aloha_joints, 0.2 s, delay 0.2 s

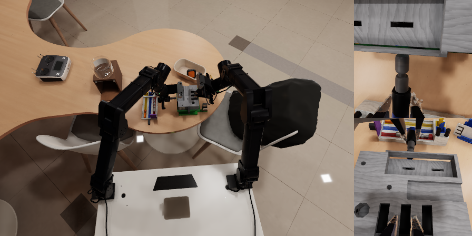R joints 4 120 95 -54 -53 -79, 422 -137 105, 3 80 -60, 100 -4 0, 14. L joints -34 131 118 -60 5 60, 428 14 80, 17 -23 -96, -98 4 -19, 17. Camera -139 -7 927, 47 -2 -88, -7 -100 -1
[-0.591, 2.290, 2.065, -1.049, 0.092, 1.055, 0.20, 0.073, 2.097, 1.657, -0.936, -0.926, -1.382, 0.16]

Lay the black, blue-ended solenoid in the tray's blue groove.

[-0.581, 2.274, 2.063, -1.075, 0.094, 1.043, 0.13, 0.067, 2.094, 1.690, -0.988, -0.907, -1.390, 0.16]
